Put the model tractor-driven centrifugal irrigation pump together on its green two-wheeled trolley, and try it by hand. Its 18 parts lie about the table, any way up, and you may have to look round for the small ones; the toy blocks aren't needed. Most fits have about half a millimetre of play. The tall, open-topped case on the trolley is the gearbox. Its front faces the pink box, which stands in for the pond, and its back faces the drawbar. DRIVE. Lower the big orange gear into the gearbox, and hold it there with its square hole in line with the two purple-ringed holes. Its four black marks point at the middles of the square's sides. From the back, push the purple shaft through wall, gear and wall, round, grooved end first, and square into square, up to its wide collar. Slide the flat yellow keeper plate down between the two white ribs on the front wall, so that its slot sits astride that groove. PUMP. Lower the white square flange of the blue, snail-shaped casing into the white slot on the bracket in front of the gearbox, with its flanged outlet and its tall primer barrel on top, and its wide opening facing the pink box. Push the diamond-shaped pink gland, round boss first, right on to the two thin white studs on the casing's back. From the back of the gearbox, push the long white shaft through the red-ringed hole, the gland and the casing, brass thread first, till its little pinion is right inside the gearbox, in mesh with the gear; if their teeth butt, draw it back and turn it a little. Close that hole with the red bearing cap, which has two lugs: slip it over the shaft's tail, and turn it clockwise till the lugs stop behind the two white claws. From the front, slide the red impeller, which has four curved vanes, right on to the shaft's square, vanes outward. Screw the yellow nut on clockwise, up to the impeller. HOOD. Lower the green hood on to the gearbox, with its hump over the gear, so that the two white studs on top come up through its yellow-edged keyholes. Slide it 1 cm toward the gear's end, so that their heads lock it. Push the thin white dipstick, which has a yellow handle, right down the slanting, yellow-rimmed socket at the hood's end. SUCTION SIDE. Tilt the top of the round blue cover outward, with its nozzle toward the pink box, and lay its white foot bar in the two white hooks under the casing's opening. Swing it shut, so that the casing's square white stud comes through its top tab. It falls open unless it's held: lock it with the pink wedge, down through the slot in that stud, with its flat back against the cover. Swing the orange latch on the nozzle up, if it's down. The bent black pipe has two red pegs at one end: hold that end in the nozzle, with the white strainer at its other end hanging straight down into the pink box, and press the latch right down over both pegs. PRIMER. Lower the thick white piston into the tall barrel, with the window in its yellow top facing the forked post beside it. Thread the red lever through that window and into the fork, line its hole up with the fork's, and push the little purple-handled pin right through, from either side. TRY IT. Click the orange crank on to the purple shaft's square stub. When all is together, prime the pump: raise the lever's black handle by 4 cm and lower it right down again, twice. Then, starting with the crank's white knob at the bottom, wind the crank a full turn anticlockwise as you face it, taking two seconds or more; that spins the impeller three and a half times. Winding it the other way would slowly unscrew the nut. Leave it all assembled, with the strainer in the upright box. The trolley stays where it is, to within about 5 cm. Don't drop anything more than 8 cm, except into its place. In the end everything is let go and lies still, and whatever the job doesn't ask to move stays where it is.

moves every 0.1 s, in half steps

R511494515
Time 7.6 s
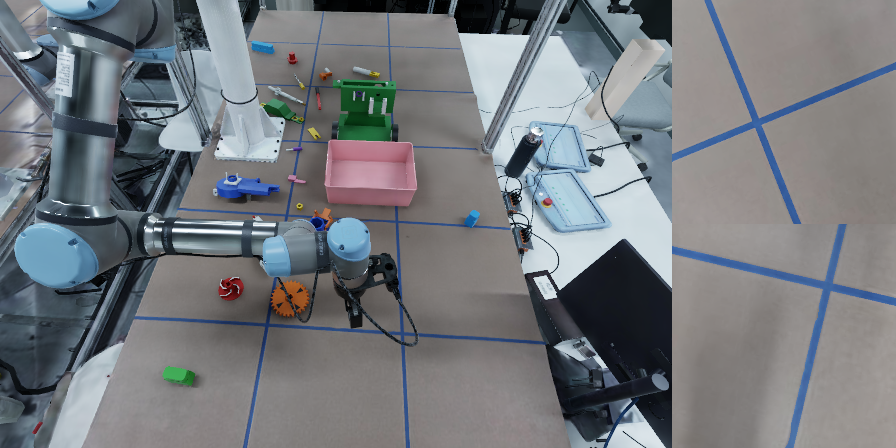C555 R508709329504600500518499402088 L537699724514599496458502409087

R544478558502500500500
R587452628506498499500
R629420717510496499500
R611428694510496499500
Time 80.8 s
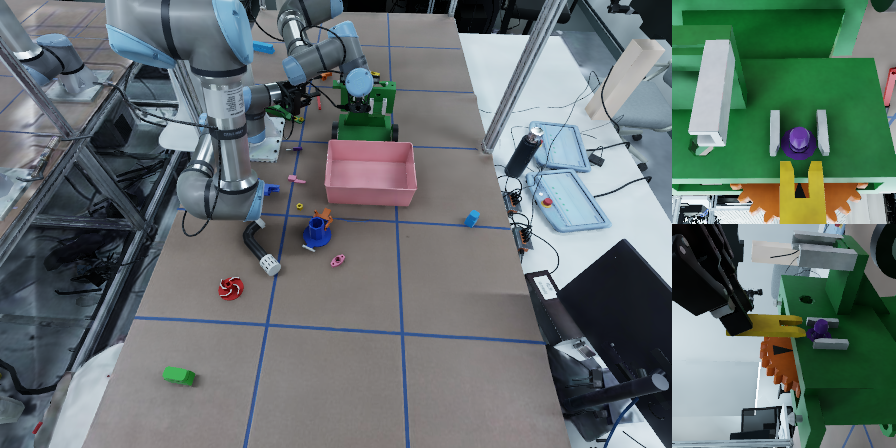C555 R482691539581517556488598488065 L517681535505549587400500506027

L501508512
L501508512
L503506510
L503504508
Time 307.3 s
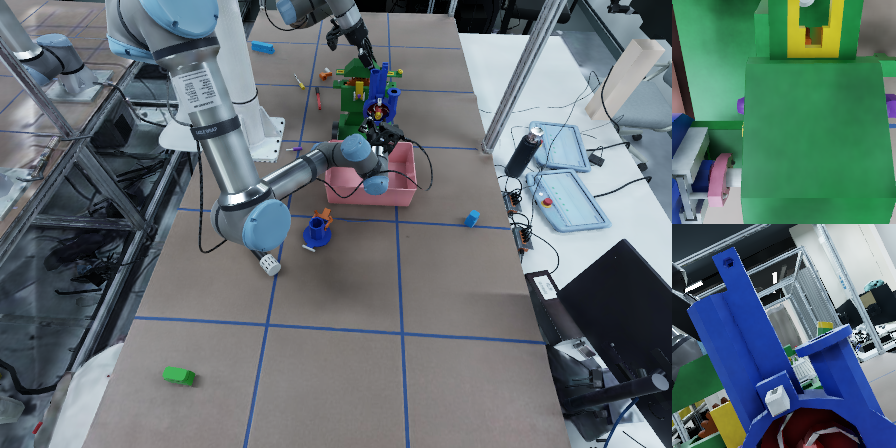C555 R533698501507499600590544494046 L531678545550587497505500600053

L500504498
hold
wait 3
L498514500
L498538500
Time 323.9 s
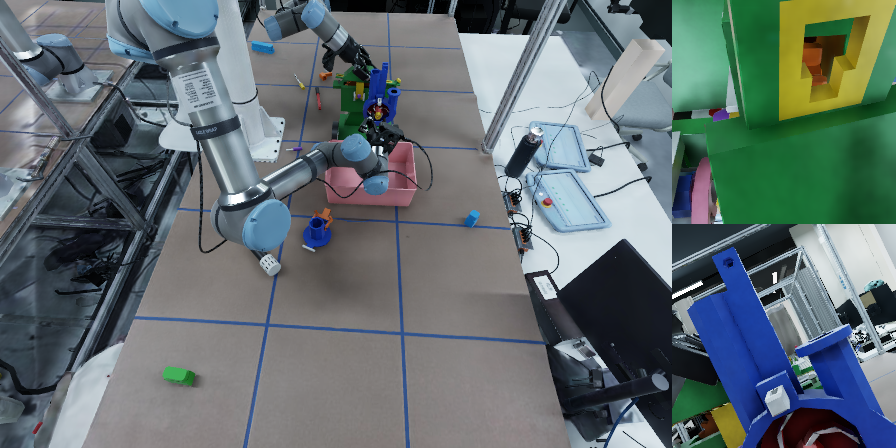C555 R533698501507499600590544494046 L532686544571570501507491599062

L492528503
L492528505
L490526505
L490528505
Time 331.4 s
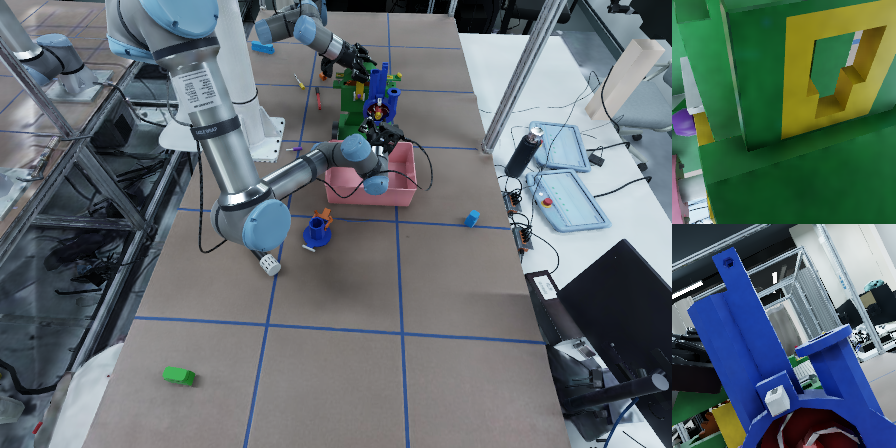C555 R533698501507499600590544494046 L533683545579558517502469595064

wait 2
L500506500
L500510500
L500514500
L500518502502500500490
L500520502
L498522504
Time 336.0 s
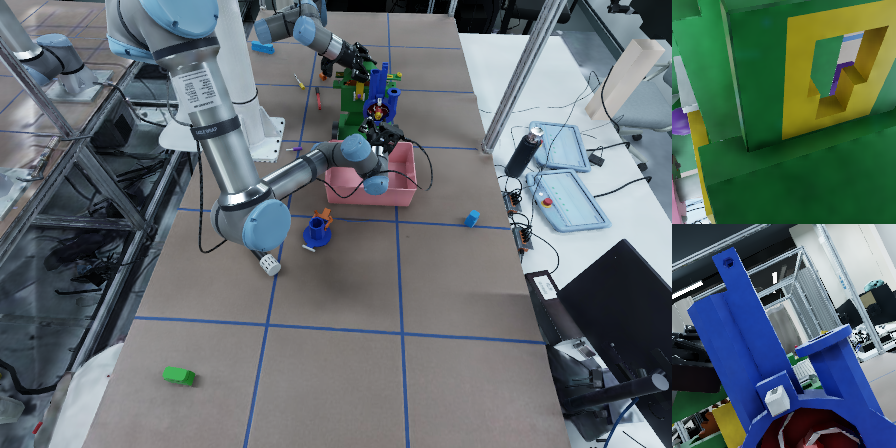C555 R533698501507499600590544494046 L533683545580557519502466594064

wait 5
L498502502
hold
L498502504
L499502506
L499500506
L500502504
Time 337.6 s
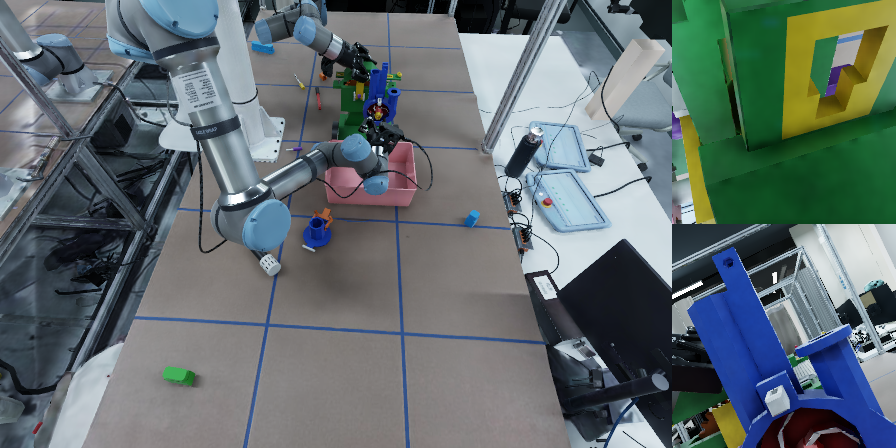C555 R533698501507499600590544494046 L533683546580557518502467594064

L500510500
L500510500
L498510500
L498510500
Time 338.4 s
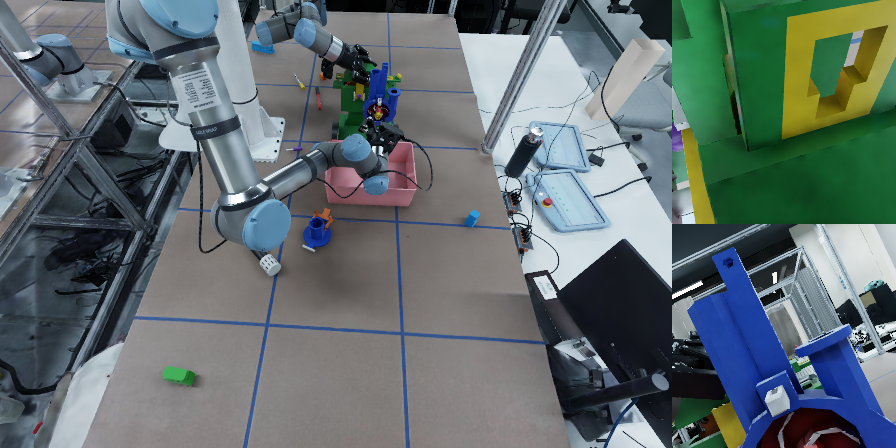C555 R533698501507499600590544494046 L533685546580557518502467594064

L500508498
L498508496
L498508496
L498508496
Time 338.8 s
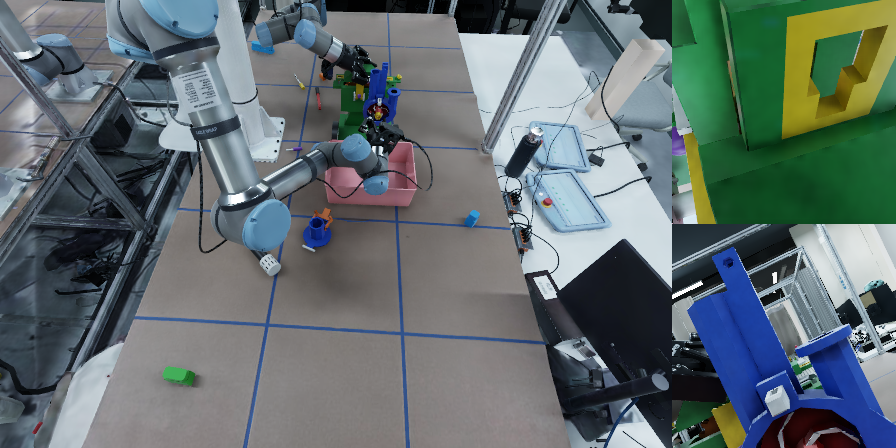C555 R533698501507499600590544494046 L533686546580557518502467594064

L498508496
L500508496
L500506498
L500504498
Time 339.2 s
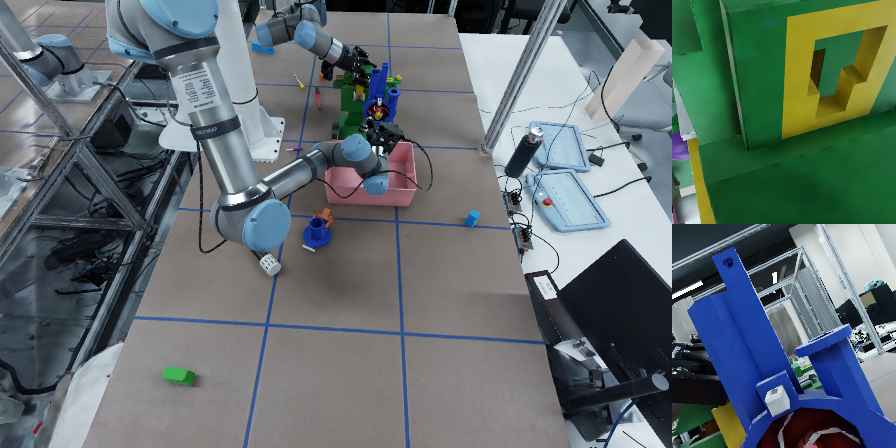C555 R533698501507499600590544494046 L533686546580557518502467594064

L500504498
hold
hold
hold
hold
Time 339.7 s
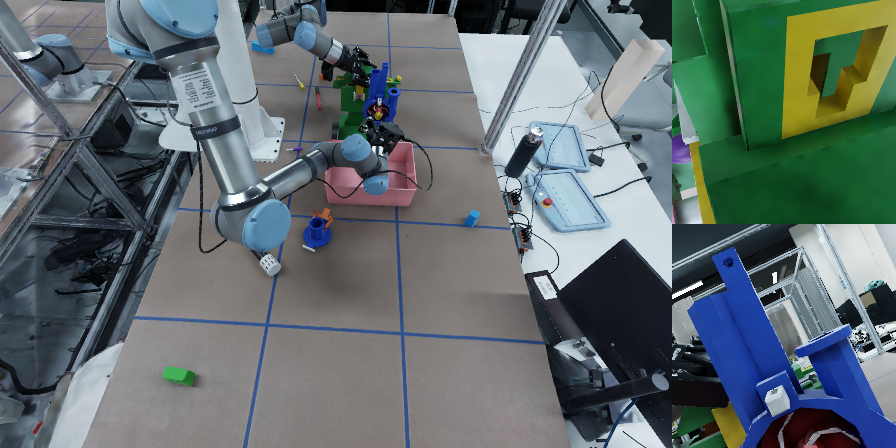C555 R533698501507499600590544494046 L533687546580557519502466594064

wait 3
L498500500
L498502500
L498502498498500500490
L498504498
L498506498
L498506500
L500508502
L500508502
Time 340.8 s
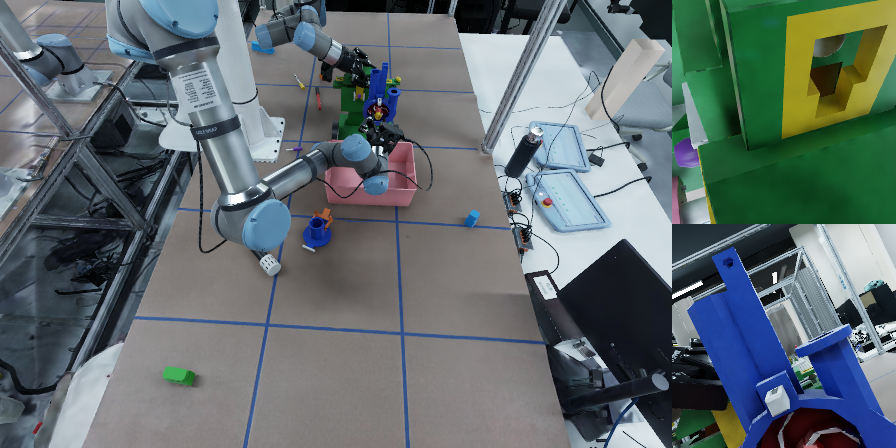C555 R533698501507499600590544494046 L533687545580557518502467594064

L500508502
L500510502
L500508502
L500506502
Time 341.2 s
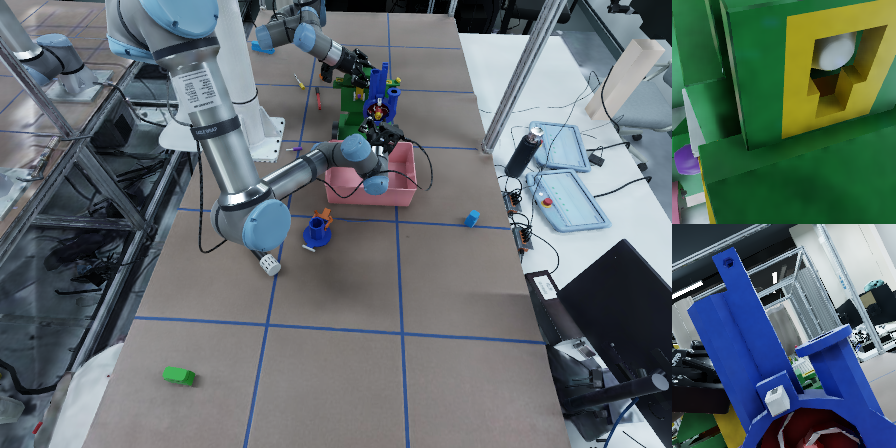C555 R533698501507499600590544494046 L533688545580558518502467594064

hold
hold
hold
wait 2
L500500500500500500515
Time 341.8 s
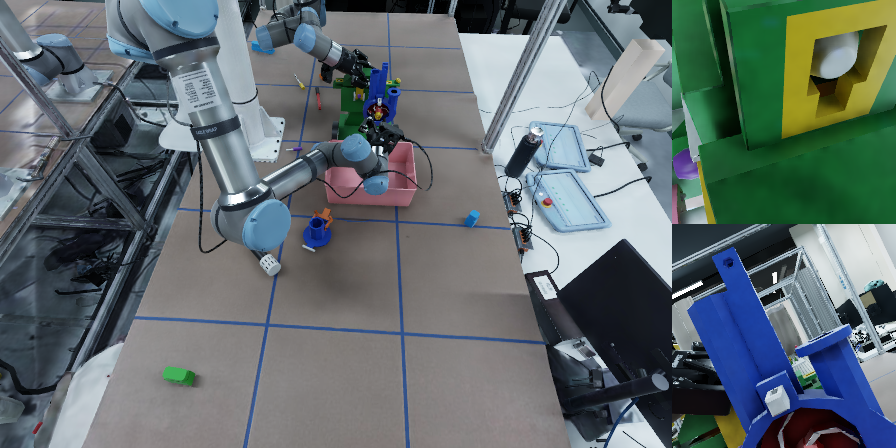C555 R533698501507499600590544494046 L533689546580558518502467594064

L500500500500500500515
L500500500500500500515
L500500500500500500515
L500500500500500500515
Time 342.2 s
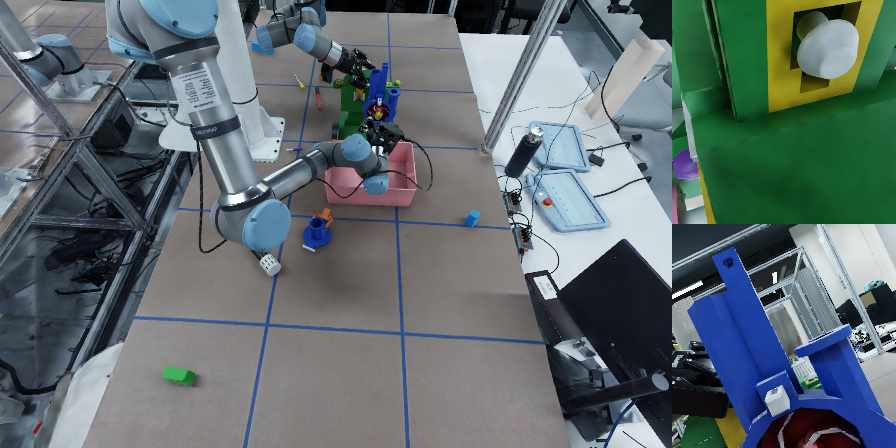C555 R533698501507499600590544494046 L533689546580558518502467594077

hold
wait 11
L498500500495498509500
L498500498487498515500
L496500498482498524500
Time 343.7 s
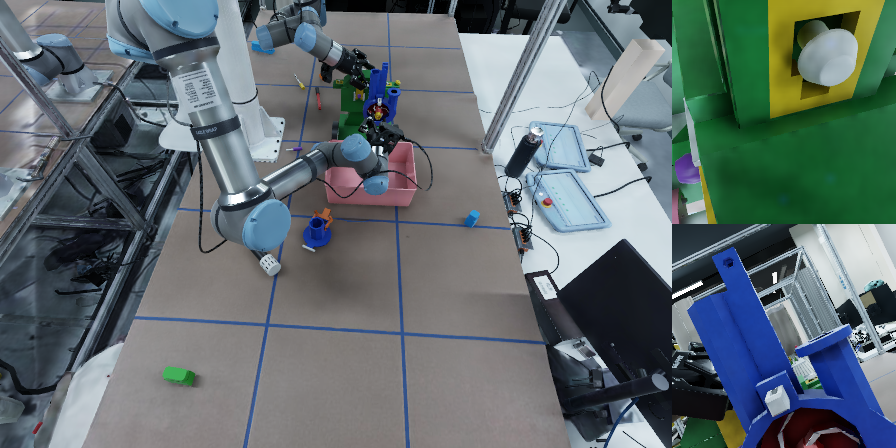C555 R533698501507499600590544494046 L532689546578560518503469595079

L498496496478498526500
L496496496477498530500
L496496496475498531500
L496496498475498531500
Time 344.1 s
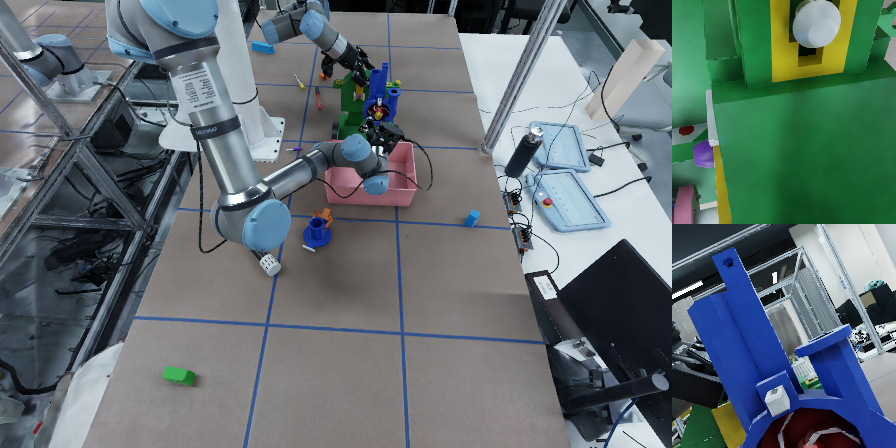C555 R533698501507499600590544494046 L532689545571569513505477597079

L496498498475498531500
L496498498475498531500
L494498497475498531500
L494498497475498531500
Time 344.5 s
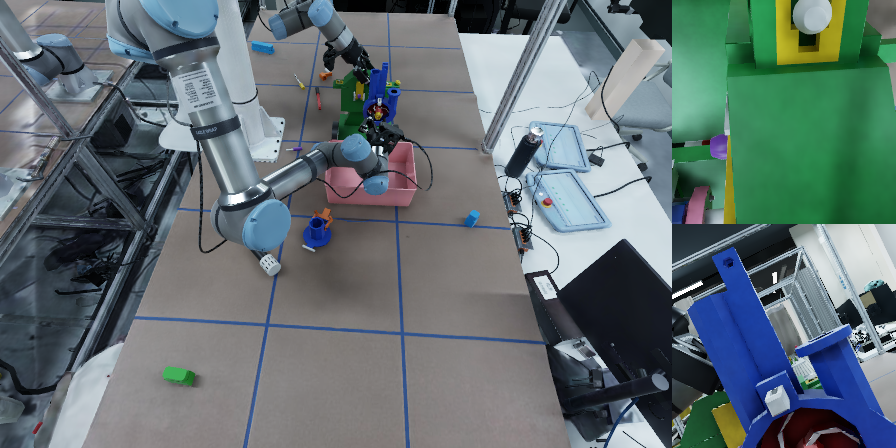C555 R533698501507499600590544494046 L531690545560580505506489599079

L494496497475498531500
L496496498480498524500
L498496498486498517500
L500496500493500509500
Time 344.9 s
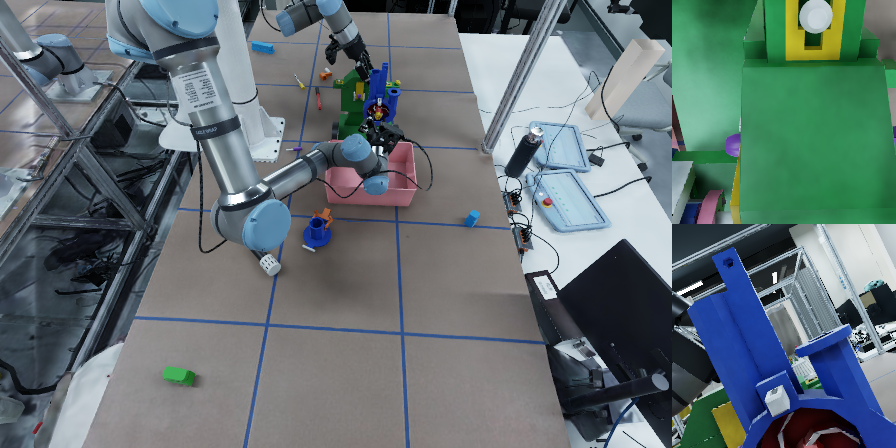C555 R533698501507499600590544494046 L530690545552586499506498600079

L500496500496500504500
hold
hold
hold
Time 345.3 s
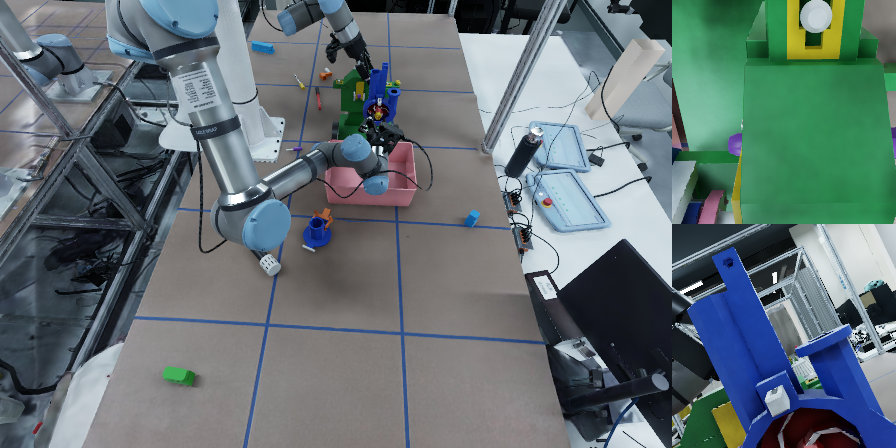C555 R533698501507499600590544494046 L530689545550587497506500600079

hold
hold
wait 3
L500500500500500500460
L500500500500500500460
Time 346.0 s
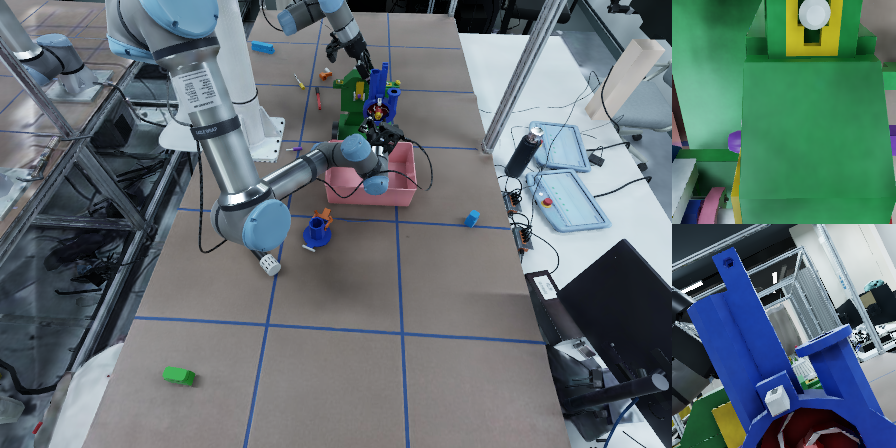C555 R533698501507499600590544494046 L530689545550586497506500600079

L500502500500500500460
hold
L500502500500500500460
L500500500500500500460
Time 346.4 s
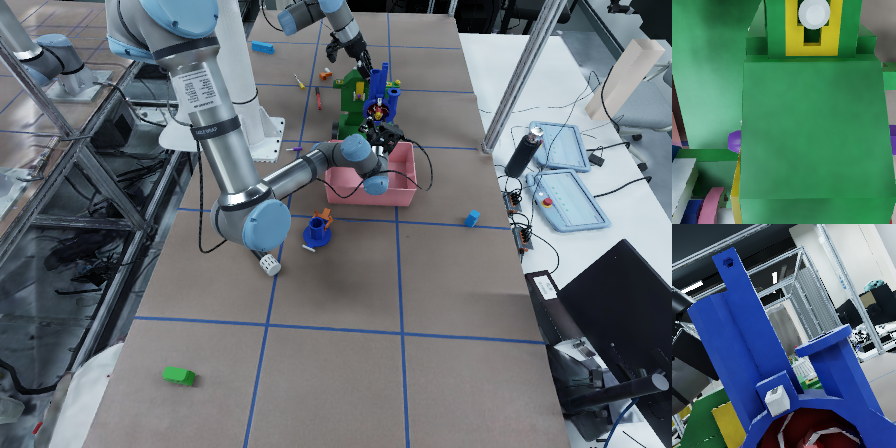C555 R533698501507499600590544494046 L530689545550586497506500600053

L500502500500500500460
L500502500500500500460
L500502500500500500460
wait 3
L498500500
L496500500
L494500501
L494500501
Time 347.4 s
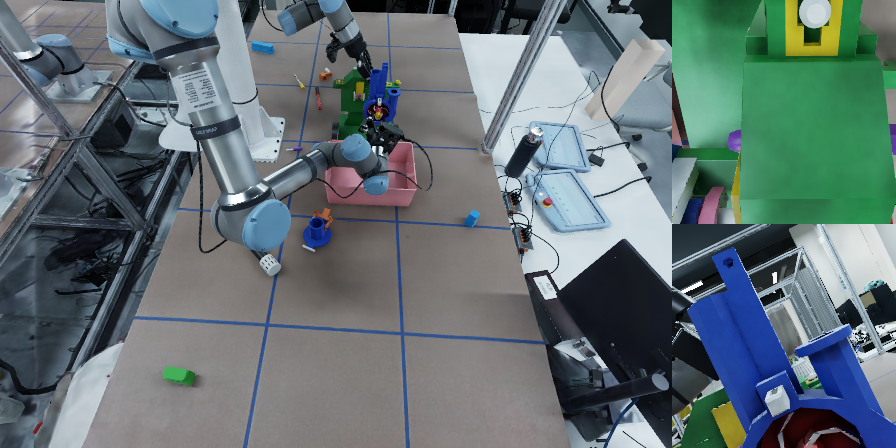C555 R533698501507499600590544494046 L530689545550586497506500600053

L494500501
L496500500
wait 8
L498500498
hold
L496500498
L496500498
hold
hold
hold
hold
L496500498498502500490
L496498498
L494498499
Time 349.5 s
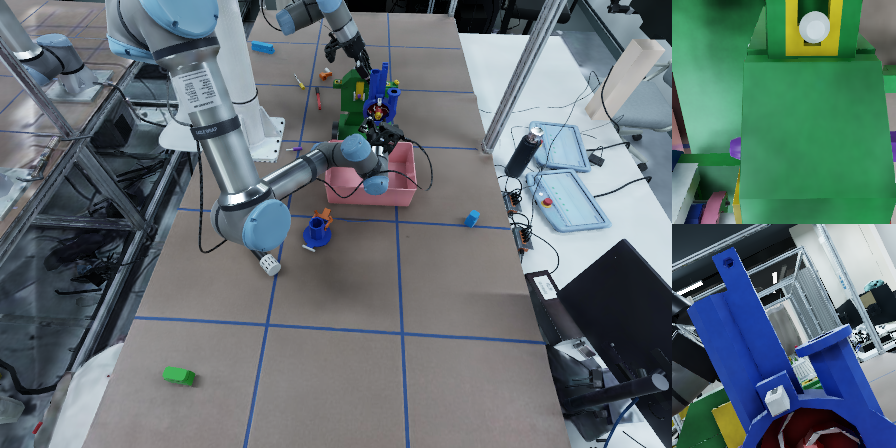C555 R533698501507499600590544494046 L529689545550586497506500600053

L494498499
L492498501
L492498499
L494498499
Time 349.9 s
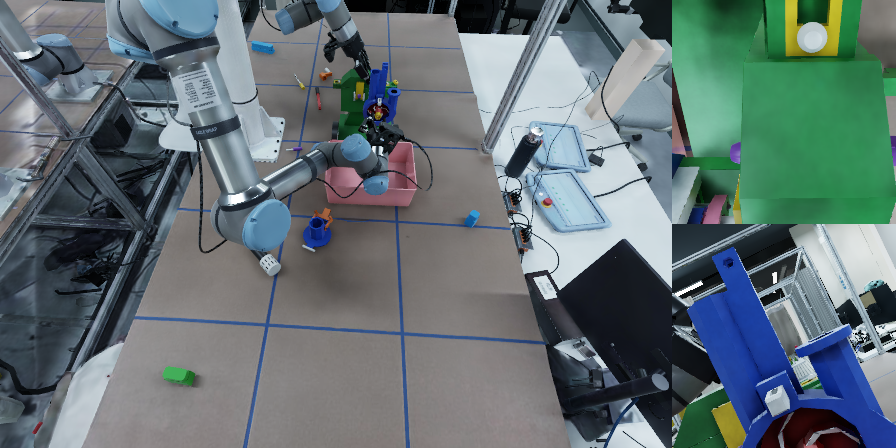C555 R533698501507499600590544494046 L528689545550587496507500600053

hold
hold
hold
hold
L498500498500500500514
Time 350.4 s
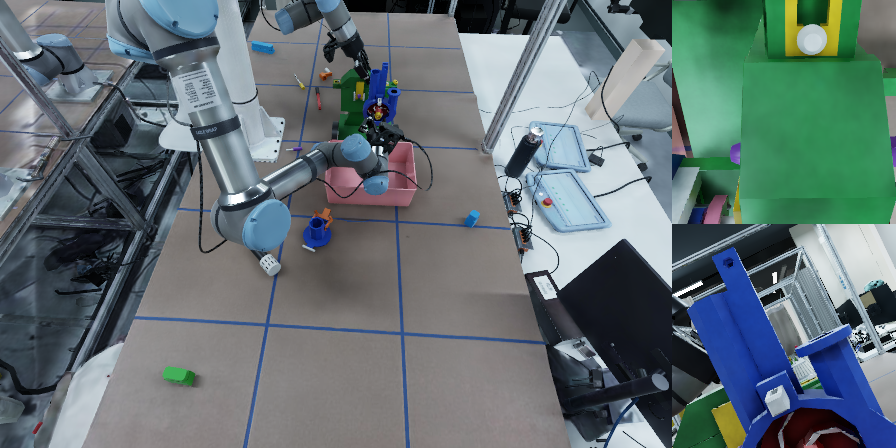C555 R533698501507499600590544494046 L528689545550586496507500600053

L498500498500500500512
L498500498500500500512
L498500498500500500512
L492488499500500500512
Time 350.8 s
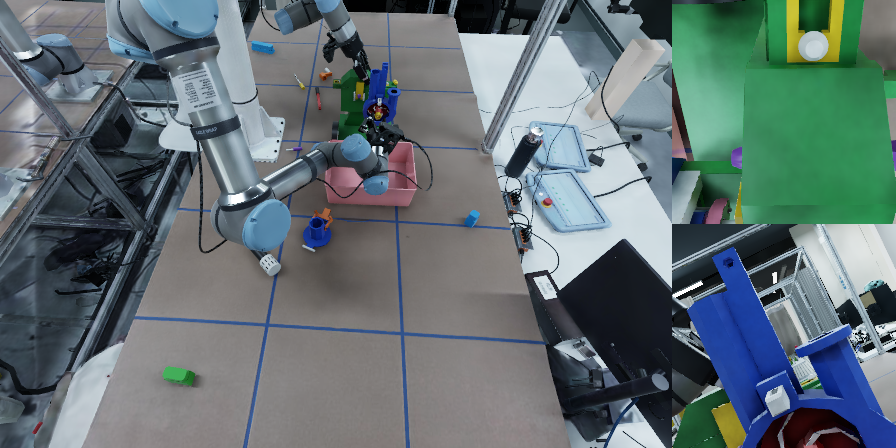C555 R533698501507499600590544494046 L527689545550587497507500600064

L490476501
L484466502
L482458500
L484464500
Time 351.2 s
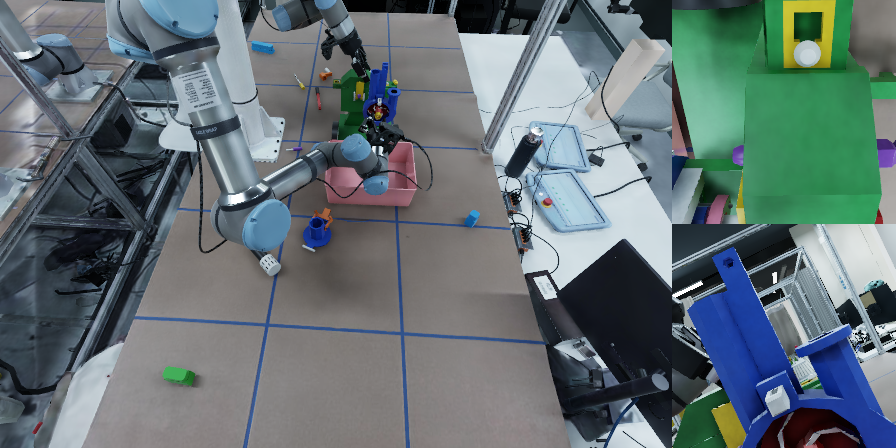C555 R533698501507499600590544494046 L526686545550587497507500600065

L484462500
L482462500
L480458500
L478456498
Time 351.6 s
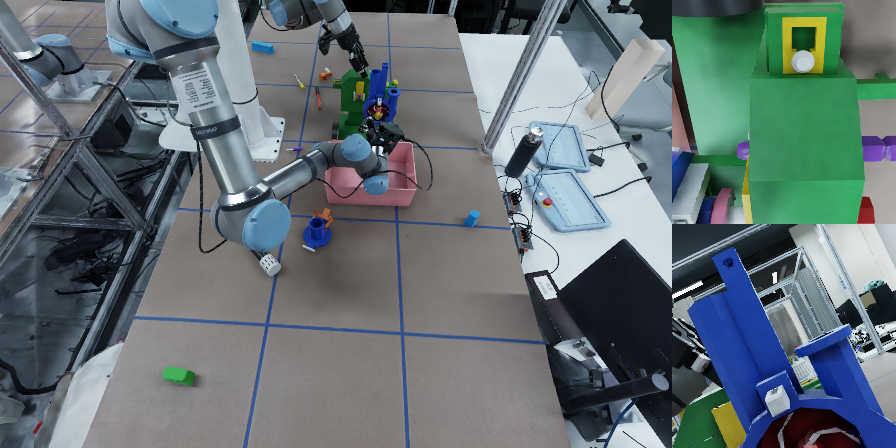C555 R533698501507499600590544494046 L523682545550587497507500600065

L482464498
L488472499
L494482499
L498488498
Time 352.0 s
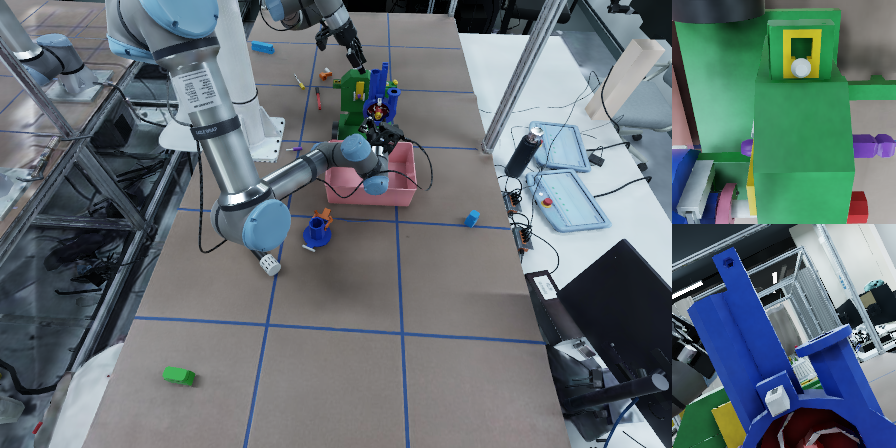C555 R533698501507499600590544494046 L521679545550587497507500600065

L500492498
L502494498
L502496498
hold
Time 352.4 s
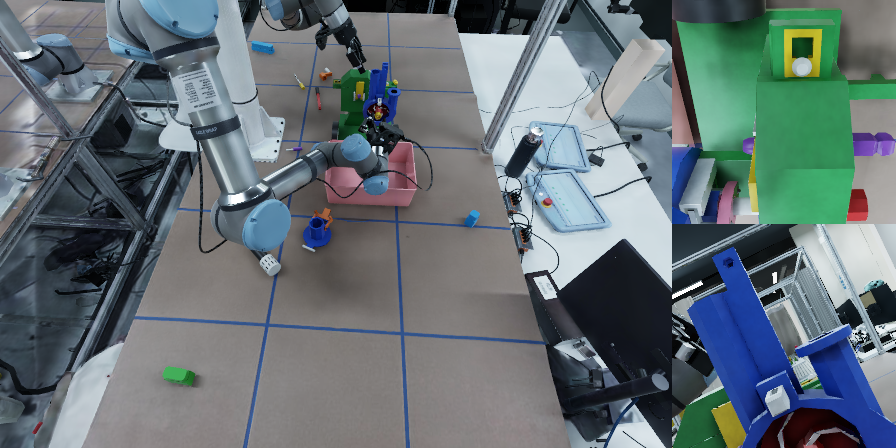C555 R533698501507499600590544494046 L521678545550586497507500600065

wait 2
L480500524500502502500
L435496577501506506500
L390490631501508508500
L379488646501510510500
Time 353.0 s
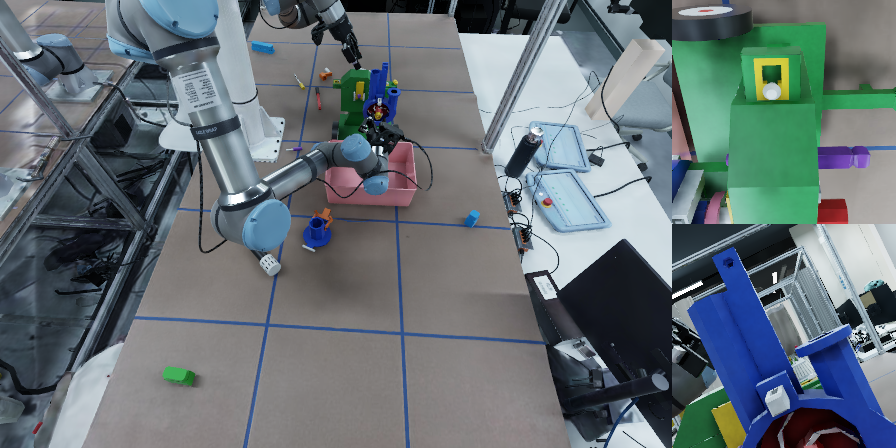C555 R533698501507499600590544494046 L515677552549587495508501600065

L403488620501508508500
L435492581501506506500
L464496546
L480500524
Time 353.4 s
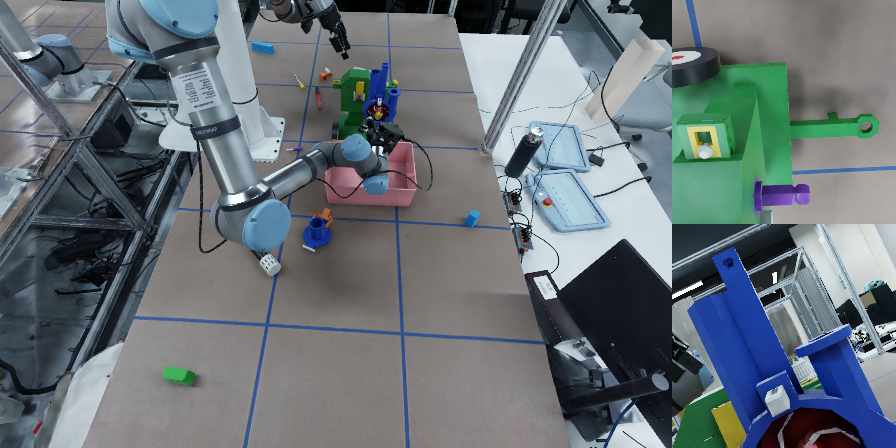C555 R533698501507499600590544494046 L506676563547588494511501599065

L489502513
L495502507
L496504504
hold
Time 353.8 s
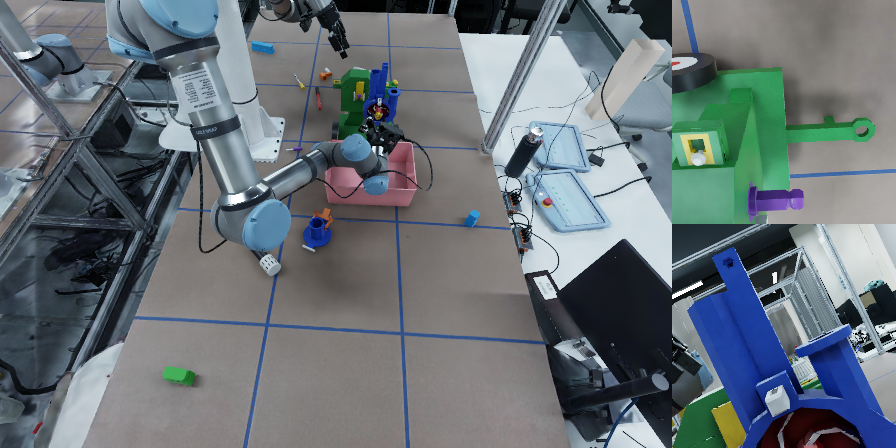C555 R533698501507499600590544494046 L505676565546589494512501599065

hold
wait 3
L498508500502502500500
L487532507506510503500
L470570519511522509500
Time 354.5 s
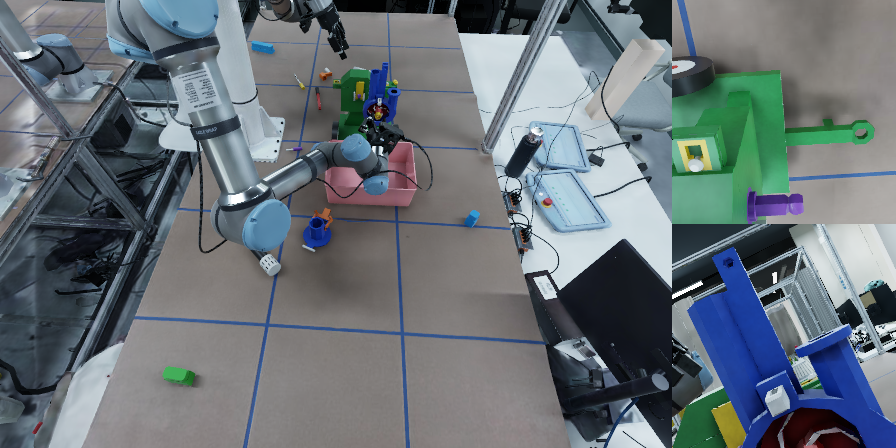C555 R533698501507499600590544494046 L505677565545589494513500599065

L447614537517538514500
L421654558522554522500
L397686582527568528500
L376706608529580531500
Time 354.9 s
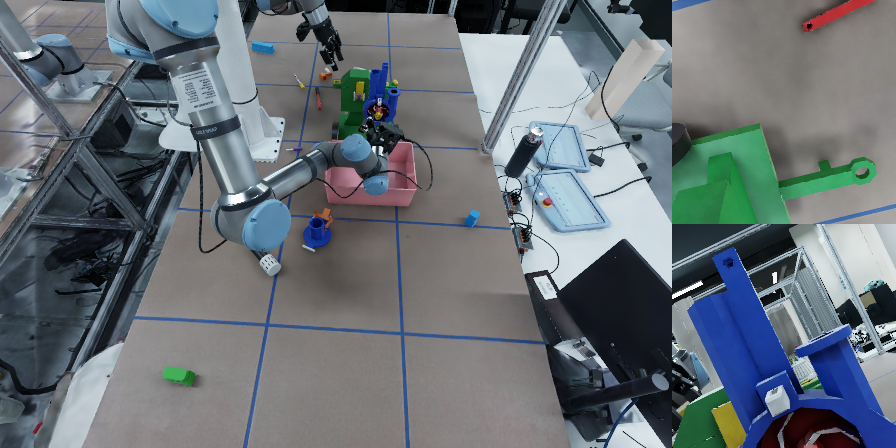C555 R533698501507499600590544494046 L496694571537593494533493594065

L398662592523566526500
L384662614523570526500
L374658633521576528500
L359658658521584530500
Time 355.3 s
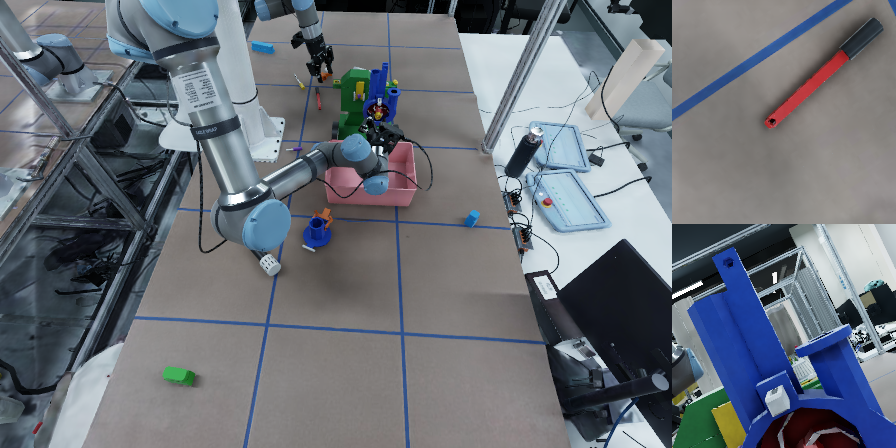C555 R533698501507499600590544494046 L482715584524597494561490579065

L386622632516566525500
L383610642515568527500
L385594644512564525500
L388582647510564525500
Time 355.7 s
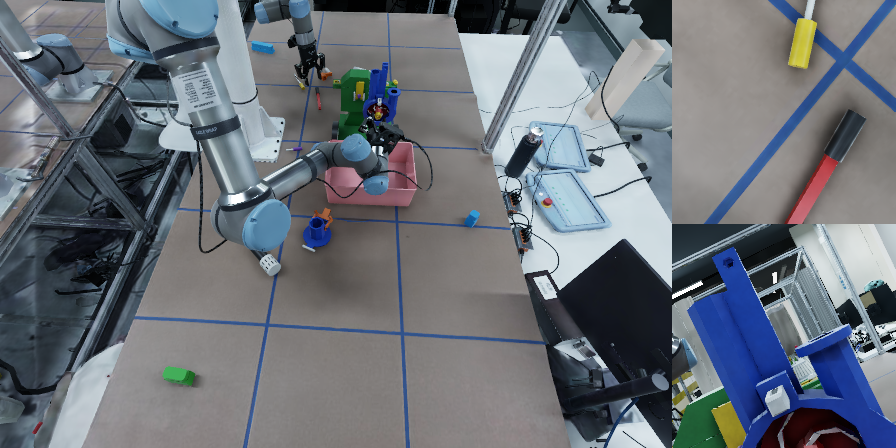C555 R533698501507499600590544494046 L468730601511599496582493557065

L399568636508558523500
L420548610506546518500
L447528573503530512500
L470516545503518506500
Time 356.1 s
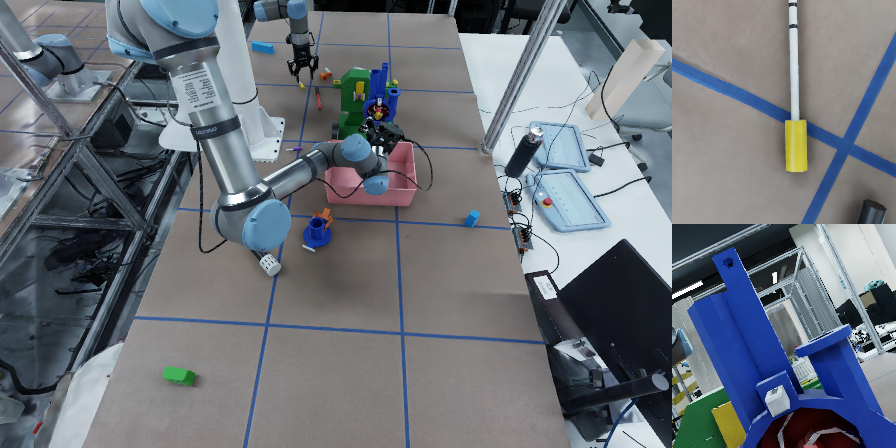C555 R533698501507499600590544494046 L457736615502600497592499539065

L484508524502508504500
L493504511
L497502506
hold
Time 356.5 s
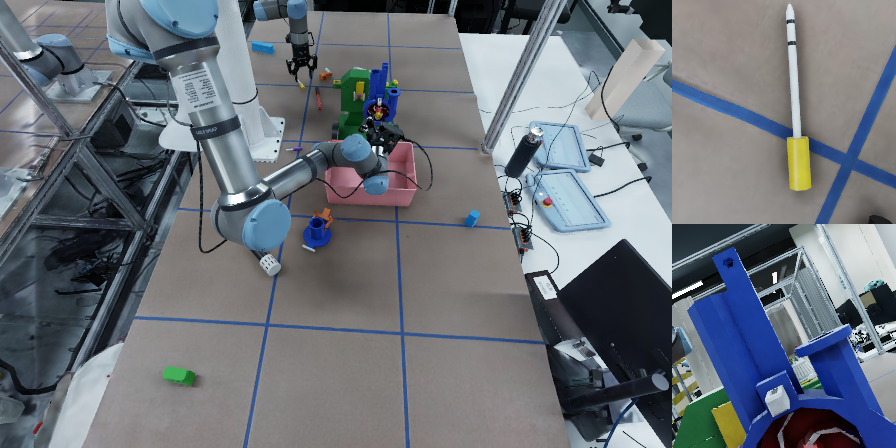C555 R533698501507499600590544494046 L456737617501600497593500537065

hold
hold
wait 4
L493530515500498500500
L481588548502490502500
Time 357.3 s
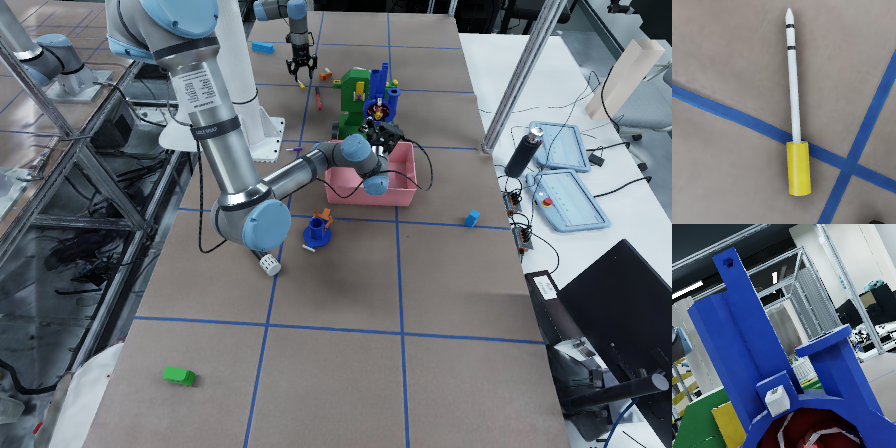C555 R533698501507499600590544494046 L456738618501600498593500537065

L472618567504488502500
L476604561504488502500
L482574546502492502500
L489542527
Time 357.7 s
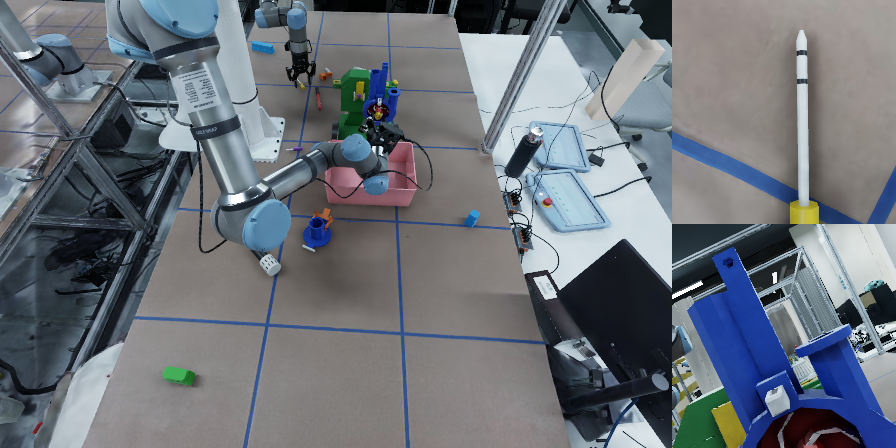C555 R533698501507499600590544494046 L453750625500600500591500541065

L493520513
L497510506
L498504502
hold
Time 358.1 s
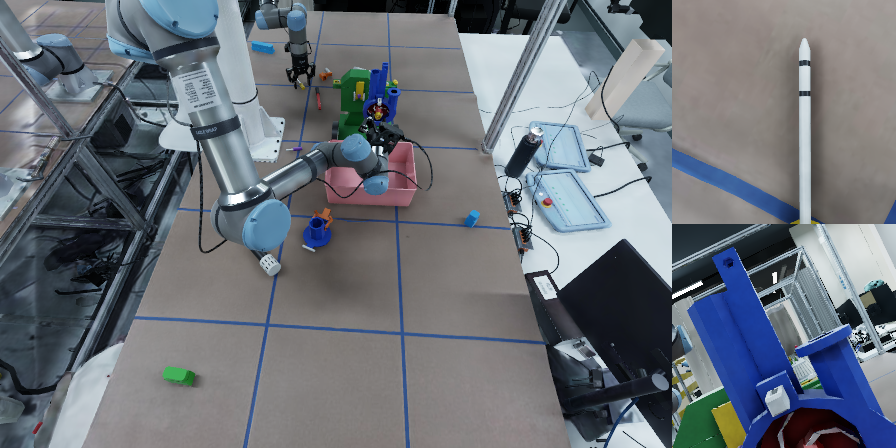C555 R533698501507499600590544494046 L452752626500600500591500542065

hold
hold
hold
L500498498500500500460
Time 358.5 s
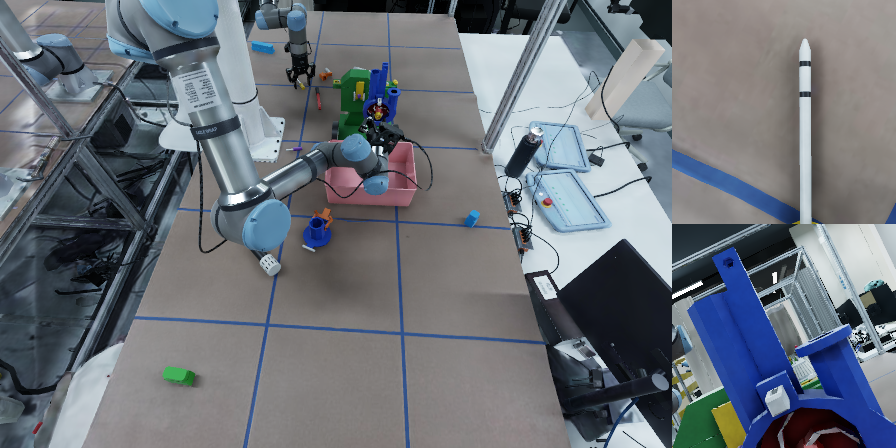C555 R533698501507499600590544494046 L452752626500600499591500542065

L500498498500500500460
L500498498500500500460
hold
L500498498500500500460
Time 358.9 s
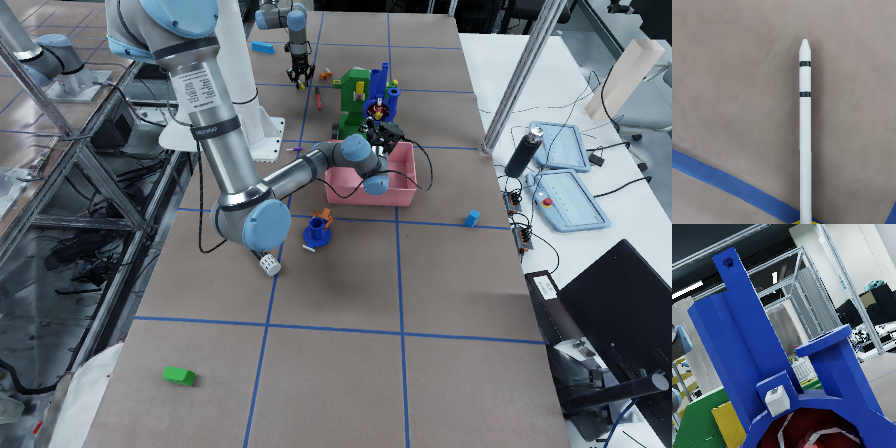C555 R533698501507499600590544494046 L452752626500600500591500542037

L500500498500500500460
L500500500500500500470
L500500500500500500475
L500500498500500500478
